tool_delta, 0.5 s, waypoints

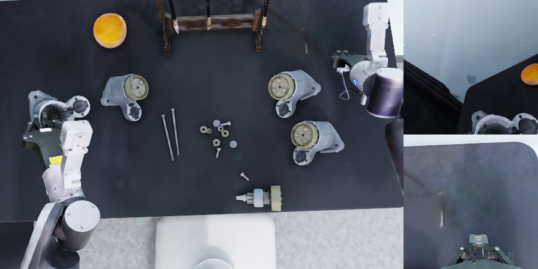R 332 808 342, 1 77 64, 100 0 -1, 10. L -365 647 144, -48 27 83, 74 64 22, 9. Camera 868, -4 99 16, 100 4 0

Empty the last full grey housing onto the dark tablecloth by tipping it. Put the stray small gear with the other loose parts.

R501500500500500500490 L566526501478516510491
